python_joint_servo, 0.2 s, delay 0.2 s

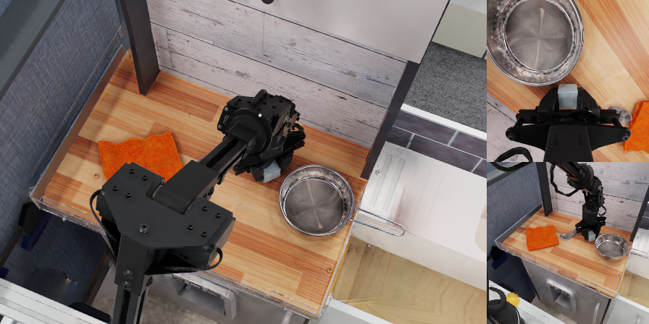R joints -3 26 12 2 49 -55, 352 -18 22, 0 1 -100, -77 64 0, 24. Camera 15 -139 857, 36 17 -92, 42 -91 0
arm.servo_j([-0.051, 0.460, 0.215, 0.034, 0.857, -0.956])
arm.gripper.move(0.024)

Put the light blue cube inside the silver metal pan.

arm.servo_j([-0.048, 0.384, 0.209, 0.032, 0.937, -0.949])
arm.gripper.move(0.000)
